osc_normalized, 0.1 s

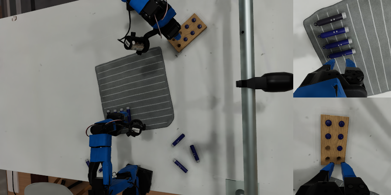R -144 -164 73, -16 16 -97, -70 68 23, 14. L 36 95 49, 0 0 -100, -9 -100 0, 23. Camera -263 -25 665, 34 7 -94, -94 -1 -34

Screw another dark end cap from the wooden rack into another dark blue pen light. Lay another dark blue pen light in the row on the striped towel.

[-0.006, -0.015, -0.005, 0.000, -0.007, 0.038, 0.75, -0.001, 0.004, -0.001, -0.003, 0.000, -0.314, 0.58]
